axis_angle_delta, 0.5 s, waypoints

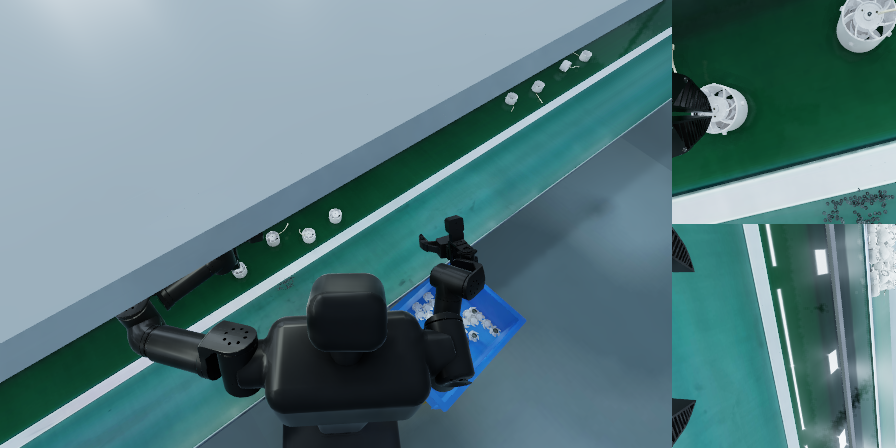R 479 -343 148, 80 20 -57, 27 -96 4, 94. L 417 353 65, 1 -1 -100, -96 -28 -1, 2. Camera -186 39 1308, 52 -3 -85, -5 -100 1

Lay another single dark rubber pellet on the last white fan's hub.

right gripper: 9.4
left position: 0.2 0.7 -0.1; rotation: 0.44 -0.82 0.37 0.2; gripper: 0.0
